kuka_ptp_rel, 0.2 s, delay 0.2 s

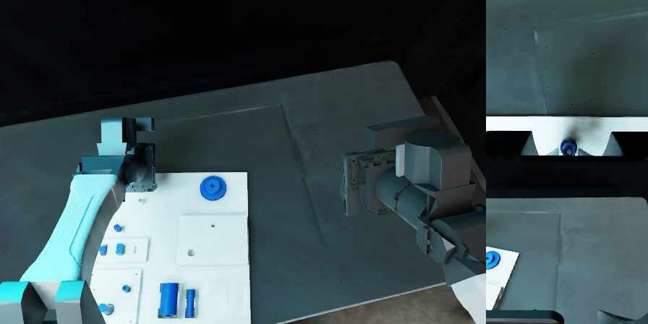R joints -1 73 70 -41 -1 0, 335 -253 218, 72 0 -69, -1 -100 -1, 73. L joints -12 131 106 -36 0 0, 510 146 35, 48 -10 -87, -20 -98 1, 23. Camera 145 9 794, 44 -11 -89, -22 -98 1

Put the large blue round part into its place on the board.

L: PTP_REL {A1 0.09, A2 -0.89, A3 -0.12, A4 -0.05, A5 0.27, A6 -0.03}
L: GRIP(23.8)
